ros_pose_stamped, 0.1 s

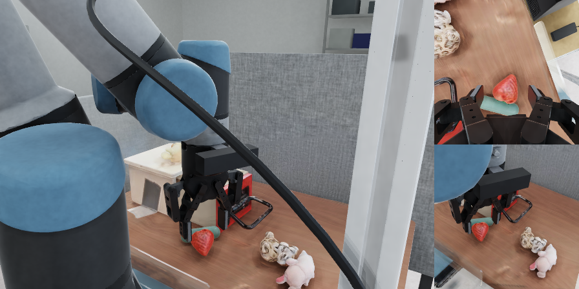R 247 10 53, 0 1 -100, -91 42 1, 61. Camera -158 -280 354, 80 52 -30, 55 -84 0
pose: {position: {x: 0.2473, y: 0.0099, z: 0.0526}, orientation: {x: -0.537, y: 0.844, z: 0.003, w: 0.000}}
gripper: {position: 0.0611}

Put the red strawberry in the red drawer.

pose: {position: {x: 0.2473, y: 0.0099, z: 0.0364}, orientation: {x: -0.539, y: 0.842, z: 0.004, w: 0.000}}
gripper: {position: 0.0612}
